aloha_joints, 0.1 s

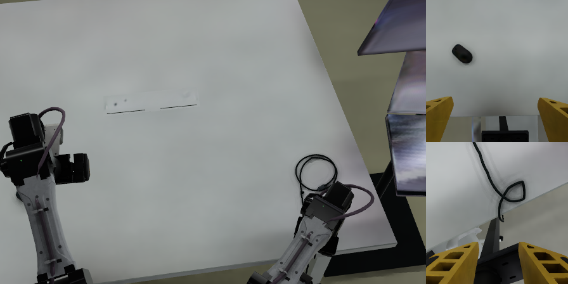R joints -42 48 39 -71 -4 -16, 110 -314 97, 18 -7 -98, -43 -90 -1, 41. L joints 12 76 97 -84 7 11, 271 269 301, 47 -2 -88, -1 -100 1, 94. Camera -396 1 1326, 56 -7 -82, -13 -99 0
[0.209, 1.329, 1.686, -1.461, 0.118, 0.198, 1.00, -0.734, 0.838, 0.682, -1.234, -0.062, -0.281, 0.43]

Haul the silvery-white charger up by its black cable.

[0.209, 1.329, 1.686, -1.461, 0.118, 0.198, 1.00, -0.729, 0.847, 0.680, -1.228, -0.058, -0.283, 0.41]
